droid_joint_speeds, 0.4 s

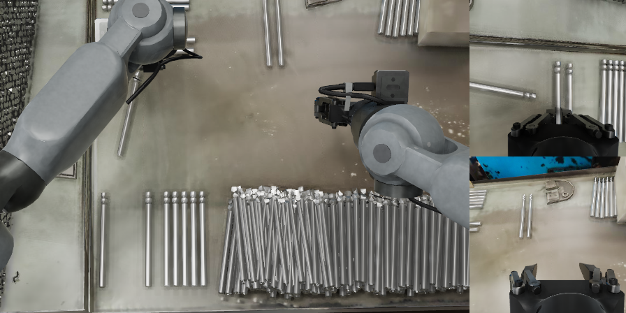R joints 43 31 -93 109 134 -17 44, 559 -225 115, 53 9 -84, 3 -100 -9, 70. L joints -4 -79 38 -49 -147 -36 -70, 695 85 16, 31 10 -94, 95 2 32, 10. Camera 112 -49 1229, 31 -1 -95, -2 -100 0

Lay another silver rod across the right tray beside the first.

[0.00, 0.00, 0.00, 0.00, 0.00, 0.00, 0.00, 0.22, 0.01, -0.01, -0.04, 0.01, 0.05, -0.02, -0.02, 0.75]
